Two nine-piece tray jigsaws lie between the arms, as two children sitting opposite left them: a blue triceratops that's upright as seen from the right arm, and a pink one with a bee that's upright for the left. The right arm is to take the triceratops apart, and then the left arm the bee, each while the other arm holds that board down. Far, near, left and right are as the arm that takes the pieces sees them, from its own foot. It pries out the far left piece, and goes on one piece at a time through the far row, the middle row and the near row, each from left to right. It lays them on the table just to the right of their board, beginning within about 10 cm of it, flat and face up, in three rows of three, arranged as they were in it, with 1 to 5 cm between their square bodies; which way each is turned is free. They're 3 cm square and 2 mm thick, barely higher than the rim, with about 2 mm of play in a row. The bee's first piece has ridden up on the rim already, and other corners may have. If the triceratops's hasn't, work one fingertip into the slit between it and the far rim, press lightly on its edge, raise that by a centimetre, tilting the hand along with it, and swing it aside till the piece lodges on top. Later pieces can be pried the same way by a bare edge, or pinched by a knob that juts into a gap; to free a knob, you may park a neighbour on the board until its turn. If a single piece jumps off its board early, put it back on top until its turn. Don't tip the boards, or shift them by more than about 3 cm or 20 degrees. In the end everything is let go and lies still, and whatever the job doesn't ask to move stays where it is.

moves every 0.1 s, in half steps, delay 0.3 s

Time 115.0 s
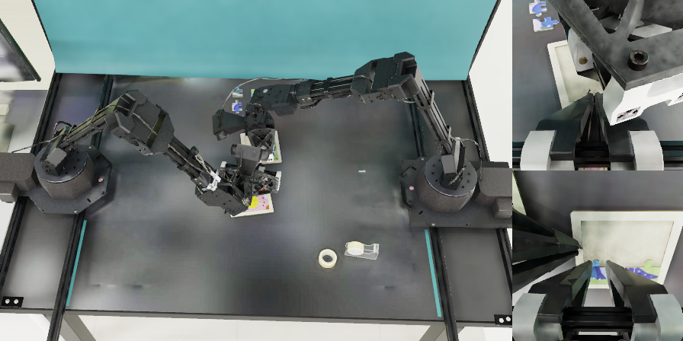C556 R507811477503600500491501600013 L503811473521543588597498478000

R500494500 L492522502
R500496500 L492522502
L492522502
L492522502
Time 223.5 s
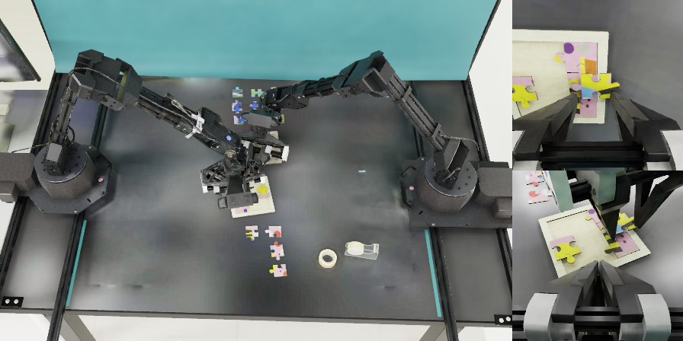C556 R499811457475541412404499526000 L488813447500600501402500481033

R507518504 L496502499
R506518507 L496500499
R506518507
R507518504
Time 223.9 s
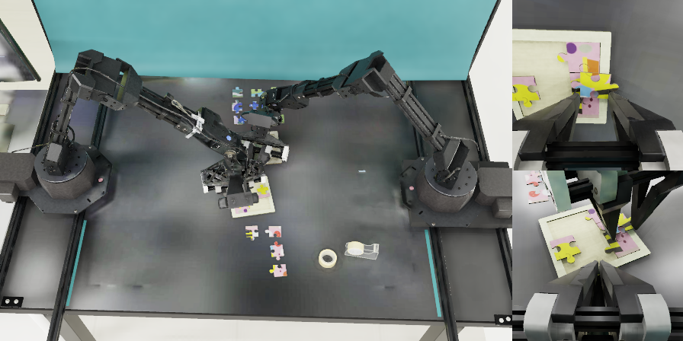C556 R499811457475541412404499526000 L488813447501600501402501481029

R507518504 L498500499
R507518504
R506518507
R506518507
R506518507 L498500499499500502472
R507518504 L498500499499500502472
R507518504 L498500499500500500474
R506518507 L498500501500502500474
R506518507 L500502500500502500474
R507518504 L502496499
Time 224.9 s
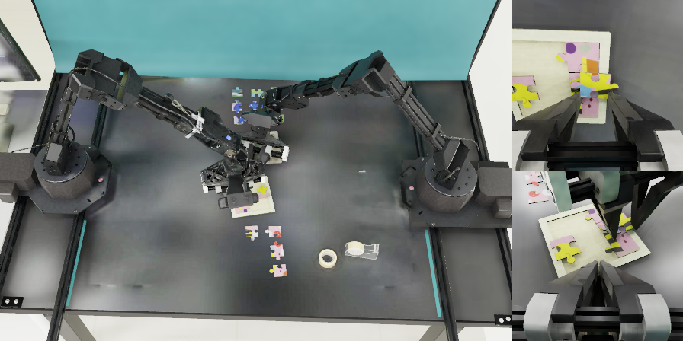C556 R499811457475541412404499526000 L488813447500600501402501480027

R507518504 L502492499
R507518504 L504488499499502498490
R506518507 L504486499499502496490
R506518507 L506480498500500494490
R506518507 L510472499500500492490
R507518504 L512472499500502492490
R507518504 L513476501500502492490
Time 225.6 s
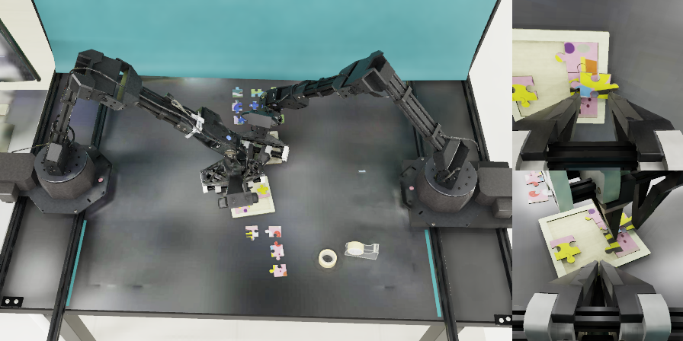C556 R499811457475541412404499526000 L488813447500600500402500480027

R507518504 L515476500500500492490
R506518507 L515476500500502492490
R507518504 L515476500500502492490
R507518504 L516476499500502492490
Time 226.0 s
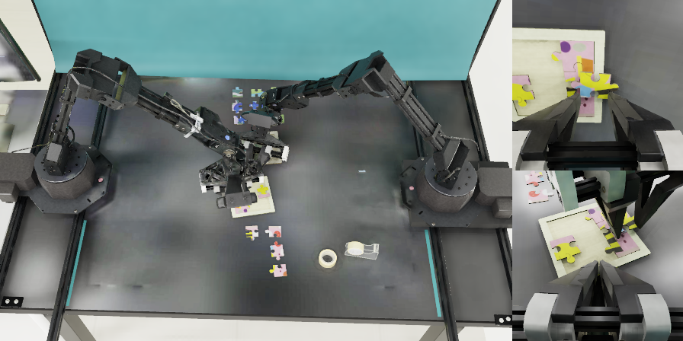C556 R499811457475541412404499526000 L487813447500600500402500480027

R506518507 L514478498500500494490
R507518504 L510486499
R507518504 L510490499
R507518504 L508494500
R507518504 L506494500
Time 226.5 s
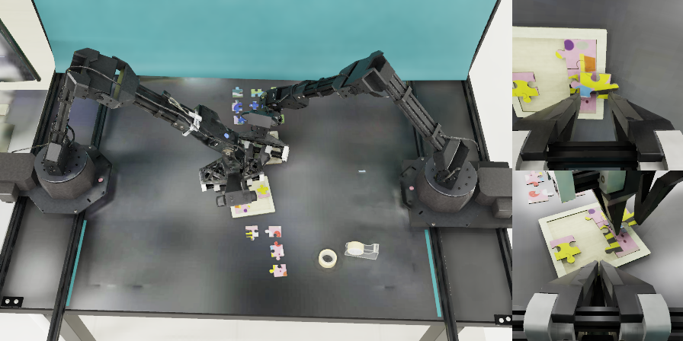C556 R499811457475541412404499526000 L487811447501600500402501481027

R507518504 L504498499
R507518504
R507518504
R507518504
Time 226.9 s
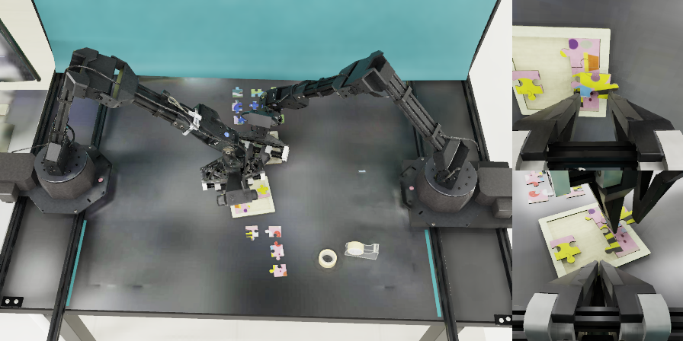C556 R499811457475541412404499526000 L488810447502600501402502481027

R507518504
R507518504 L508484477499502504490
R506518507 L516466454500504508490
R507518504 L528472409500508508490
R507518504 L536488373500510506490
R507518504 L539514355501510504490
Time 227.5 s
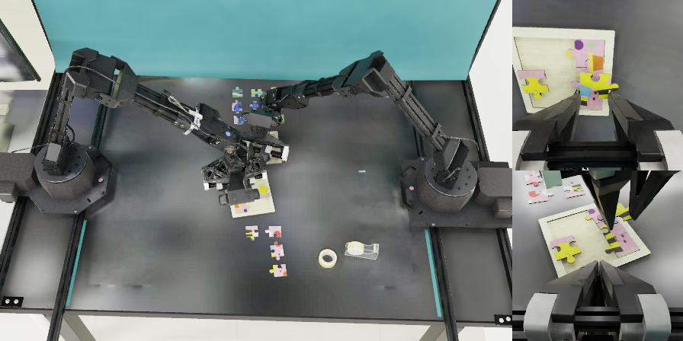C556 R499811457475541412404499526000 L489809446503600501402503480027

R507518504 L540528351501510504490
R507518504 L531540383501510504490
R507518504 L525548414501508504490
R507518504 L509548458
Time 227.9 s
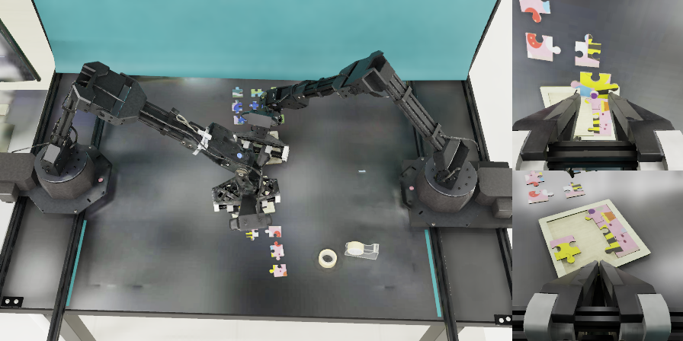C556 R499811457475541412404499526000 L497803424501600501401501485027

R507518504 L498546486
R507518504 L494538500
R506518507 L492534502
R507518504 L489532505
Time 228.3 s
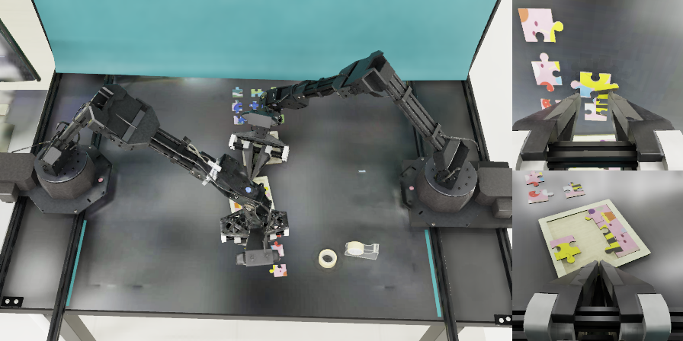C556 R499811457475541412404499526000 L501809410501600501401501489027

R507518504 L489528505502500506490
R507518504 L489524505502500506490
R507518504 L487522506502500506490
R507518504 L489522505502500506490
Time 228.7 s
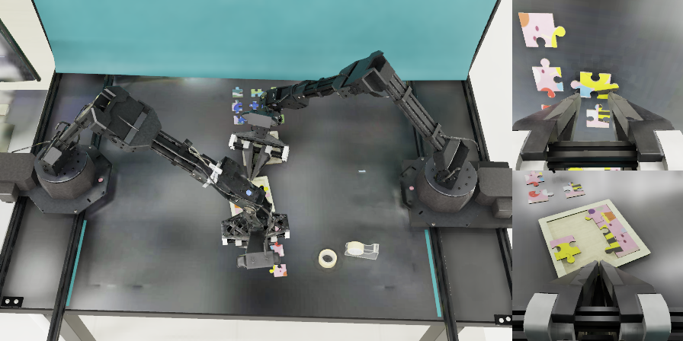C556 R499811457475541412404499526000 L502810409502600500401502489027

R507518504 L489522505502500506490
R507518504 L493516504
R507518504 L495510504
R507518504 L496504501
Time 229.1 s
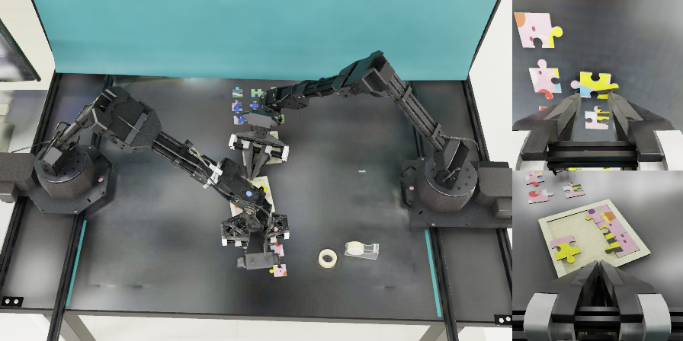C556 R499811457475541412404499526000 L501812410501600500401501489027

R507518504
R507518504
R506518507
R507518504
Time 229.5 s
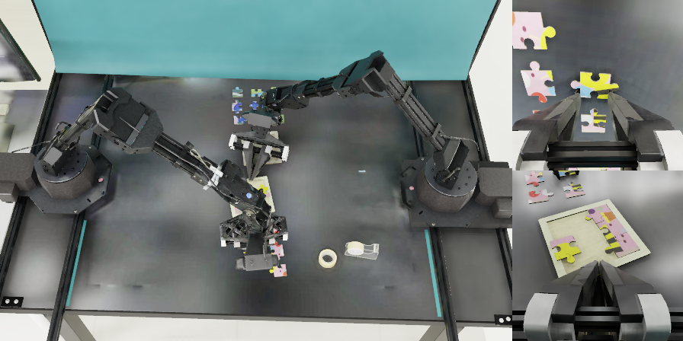C556 R499811457475541412404499526000 L500813410500600501401500489027

R507518504 L501500502500500500514
R507518504 L501500502500500500508
R507518504 L501500502500500500506
R507518504
R507518504
R507518504
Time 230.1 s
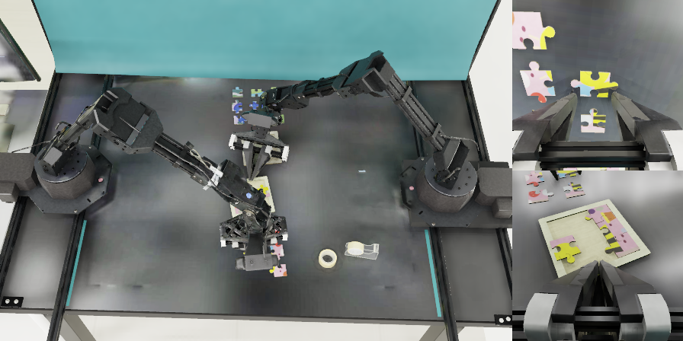C556 R499811457475541412404499526000 L500813410500600501401500489035

R507518504 L504488499499500498500
R506518507 L508472498498500494500
R508518506 L512462513499468498500
R507518504 L517448529500436500500
R507518504 L527442563499408498511
R506518507 L535444594498396494511
R507518504 L542452617500388492507
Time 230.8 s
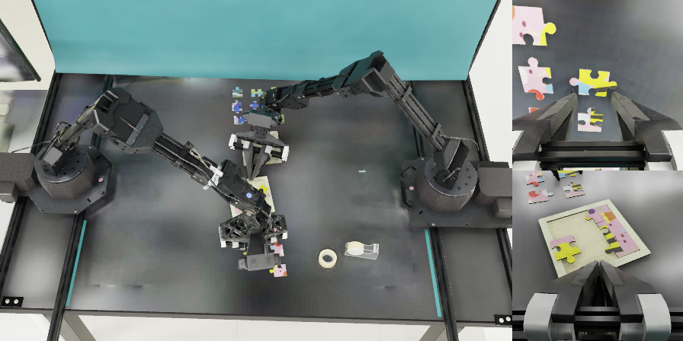C556 R499811457475541412404499526000 L500813411498600502402498478035

R507518504 L542462630500384494500
R507518504 L536472625500386494500
R507518504 L536478619500388494500
R507518504 L531484591502398493500
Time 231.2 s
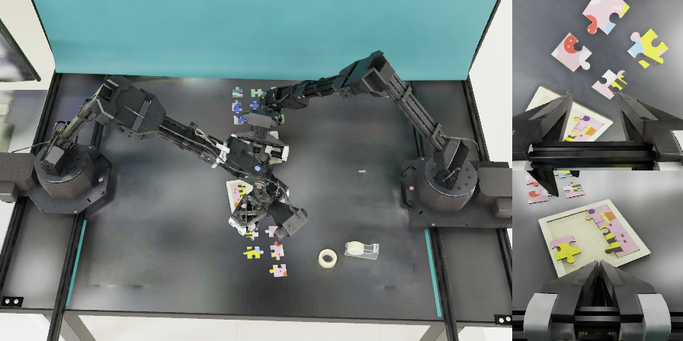C556 R499811457475541412404499526000 L503809424496600502429499430045

R507518504 L527492565502408493500
R507518504 L512506536501446496500
R507518504 L504516520501478496500
R507518504 L500514508
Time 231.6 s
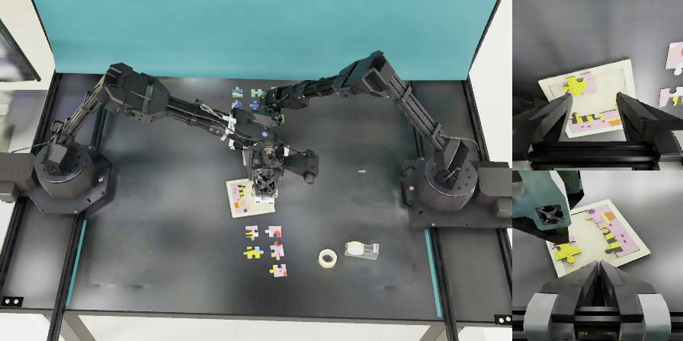C556 R499811457475541412404499526000 L508808447497600501499501400045

R507518504 L499508504
R507518504
R507518504
R507518504
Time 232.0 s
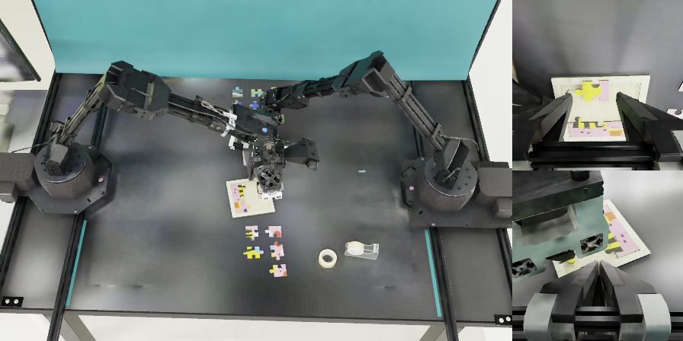C556 R499811457475541412404499526000 L508810450499600501515501401045

R507518504
R507518504
R507518504
R507518504
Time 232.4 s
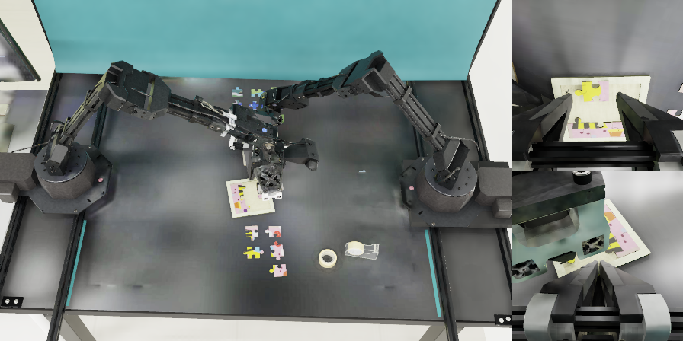C556 R499811457475541412404499526000 L508810450499600501515501401045

R507518504
R507518504
R508518506
R506518507
R507518504
R507518504 L498502501
R507518504 L497506503500498500500
R507518504 L495510504
R507518504 L495510506
R507518504 L495512504
R507518504 L496514501
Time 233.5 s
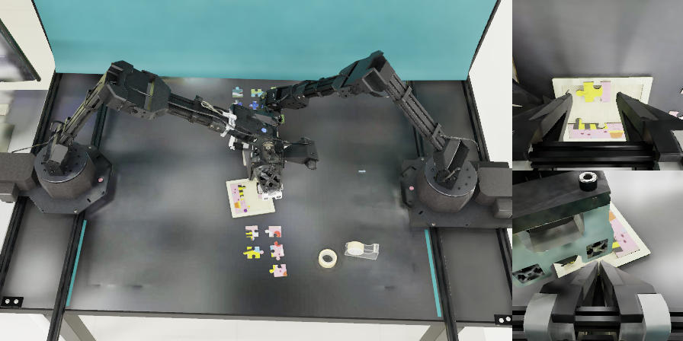C556 R499811457475541412404499526000 L508810450499600501516501401045

R507518504 L498514501
R506518507 L496514501
R507518504 L497512503
R507518504 L497510505
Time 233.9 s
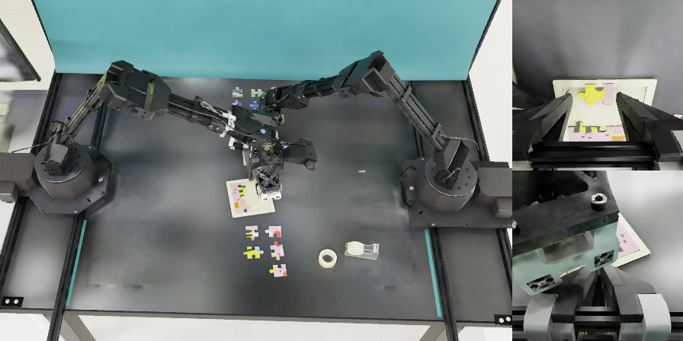C556 R499811457475541412404499526000 L508812451500600500517501401045

R507518504 L495508506
R507518504 L495508506
R507518504 L495508506
R507518504 L495508506
R507518504 L497506505
R507518504 L497506505
R507518504 L497504505
R507518504 L498502507
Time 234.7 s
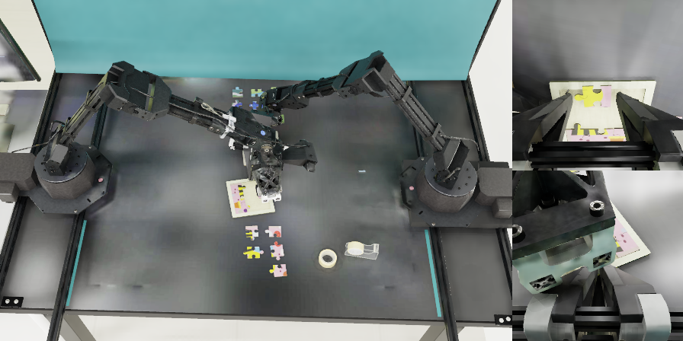C556 R499811457475541412404499527000 L508813450500600500517500401045

R507518504 L498502507
R507518504 L497502505
R507518504 L497502505
R507518504 L497502505
R507518504 L497502505
R507518504 L500502506
R507518504 L499502504
R507518504 L499502504
R507518504 L497502505
R507518504 L500500506
R507518504 L502498506501500498500
R507518504 L502500506500500500496
R507518504 L502500506
R507518504 L500502506500500500493
R507518504 L500502506500500500494
R507518504 L499502504
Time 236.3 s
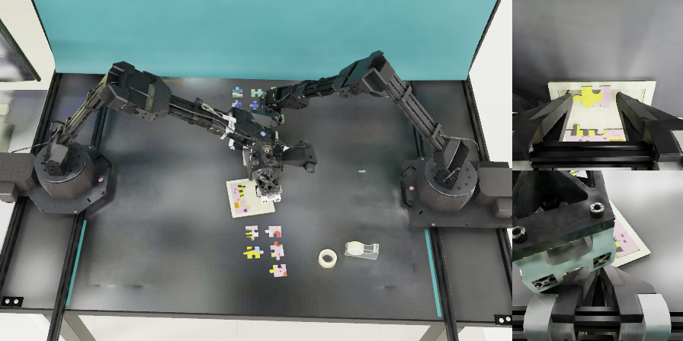C556 R499811457475541412404499527000 L508813450500600500517500401044

R507518504 L499500504
R507518504 L499500504
R507518504
R507518504
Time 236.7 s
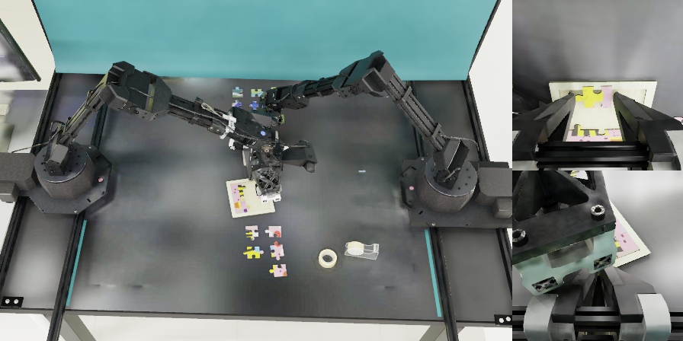C556 R499811457475541412404499527000 L508813450500600500517500401038

R507518504
R507518504
R507518504
R507518504
R507518504 L501500502500500500462
R507518504 L501500502500500500462
R507518504 L501500502500500500466
R507518504 L501500502500500500466
R507518504 L501500502500500500466
R507518504 L502496501
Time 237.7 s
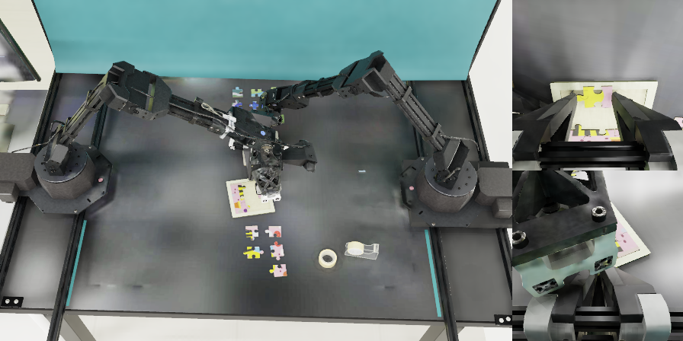C556 R499811457475541412404499527000 L508813451500600501517501401035

R507518504 L502492501501500498490
R507518504 L504488501
R507518504 L505486503
R507518504 L507478502500500494490
R507518504 L509474502500500494490
R507518504 L508472500500500494490
R507518504 L508474498500500494490
R507518504 L510474497500500494490
R507518504 L510474497500500494490
R507518504 L508474498
R507518504 L510474497500500494490
R507518504 L510476497
R507518504 L508482493
R507518504 L506488492
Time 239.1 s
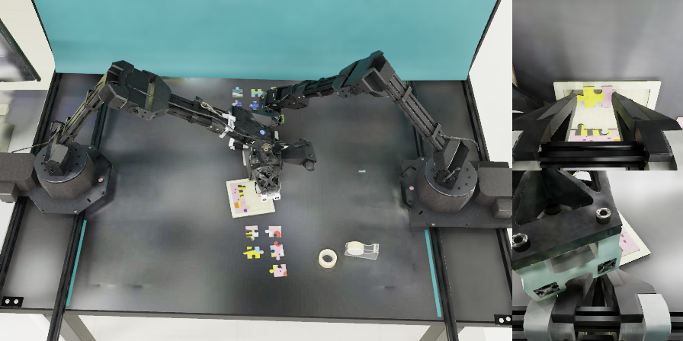C556 R499811457475541412404499527000 L508813451500600501517501401035

R507518504 L505492490
R507518504 L504494491
R507518504 L504496491
R507518504 L504496493
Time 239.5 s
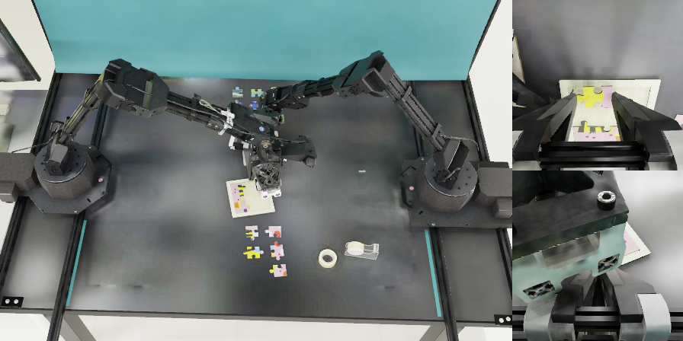C556 R499811457475541412404499527000 L508811452502600502517501401035

R507518504 L503498495
R507518504 L502498493
R507518504 L501498496
R507518504
R507518504
R507518504
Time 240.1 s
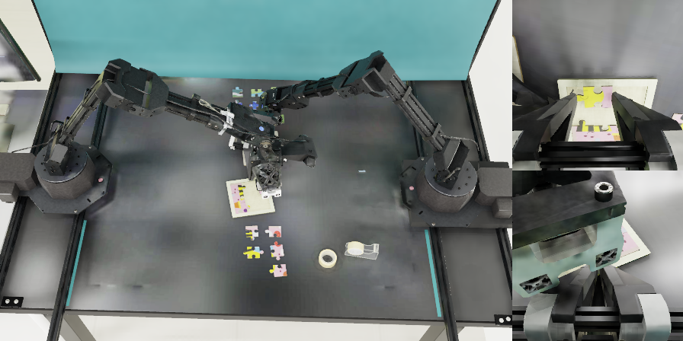C556 R499811457475541412404499527000 L508810452502600501517501401035

R507518504
R507518504 L498486478499502504490
R507518504 L497470453500504508490
R507518504 L493468402500508506490
R507518504 L488474366499510502490
R507518504 L485488332500510500490
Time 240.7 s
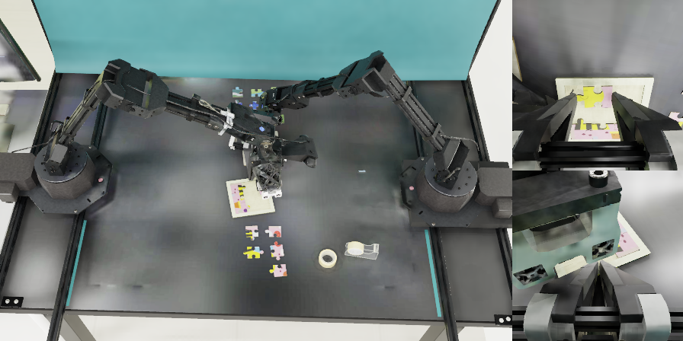C556 R499811457475541412404499527000 L509810451502600501517501401035

R507518504 L483498318500510500490
R507518504 L482512324501510502490
R507518504 L481532339501510504490
R507518504 L484546380502508506490
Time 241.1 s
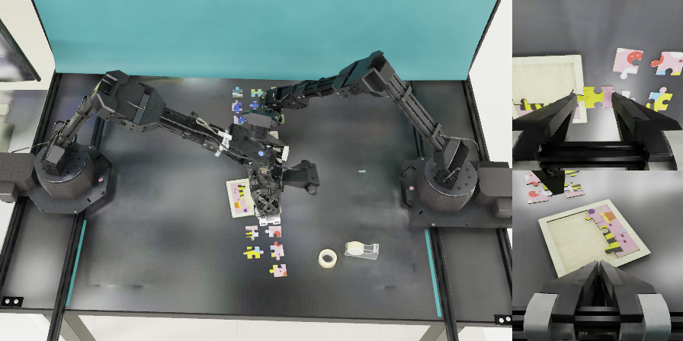C556 R499811457475541412404499527000 L507804426500600501513501401035

R507518504 L486550417502508506490
R507518504 L489554463504504505490
R507518504 L490554493
R507518504 L493548504
